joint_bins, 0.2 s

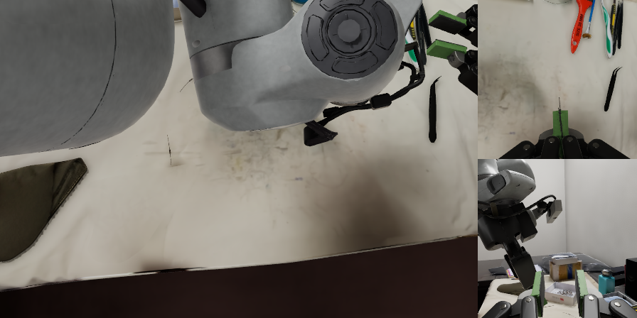R joints 67 -77 -111 -143 25 117 -126, 410 -261 246, 16 95 28, 99 -17 0, 35. L joints -75 7 25 -136 34 165 -93, 388 -158 178, 42 -19 -89, 15 -95 28, 0. Camera -10 -3 841, 39 -2 -92, 0 -100 2

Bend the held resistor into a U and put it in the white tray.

128 128 128 128 128 128 128 102 132 129 124 132 108 134 158 0
